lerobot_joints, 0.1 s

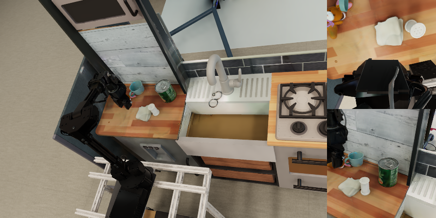R joints 26 4 21 4 69 33, 248 131 112, -9 1 -100, -15 -99 0, 31. Camera -152 -516 860, 41 49 -77, 31 -87 -38
{"j1.pos": 26.4, "j2.pos": 4.0, "j3.pos": 21.1, "j4.pos": 3.6, "j5.pos": 69.0, "j6.pos": 32.7, "grip.pos": 62}

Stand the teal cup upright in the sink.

{"j1.pos": 23.5, "j2.pos": 10.5, "j3.pos": 15.7, "j4.pos": 5.5, "j5.pos": 65.9, "j6.pos": 33.8, "grip.pos": 61}
